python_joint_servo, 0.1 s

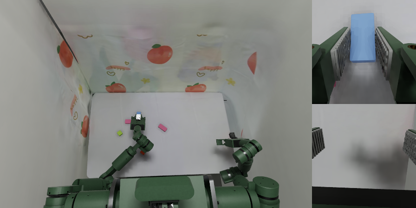R joints 122 -86 72 134 17 -145 -150, 321 -417 129, 31 3 -95, 4 -100 -2, 85. L joints -95 -114 142 -88 43 85 -41, 543 135 27, 64 5 -76, -5 -99 -10, 29. Camera 41 21 1271, 43 -1 -90, -3 -100 0
right.servo_j([2.134, -1.508, 1.251, 2.343, 0.291, -2.530, -2.625])
right.gripper.move(0.085)
left.servo_j([-1.657, -1.988, 2.476, -1.540, 0.756, 1.484, -0.722])
left.gripper.move(0.029)

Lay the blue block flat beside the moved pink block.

left.servo_j([-1.657, -1.987, 2.476, -1.539, 0.756, 1.482, -0.724])
left.gripper.move(0.042)
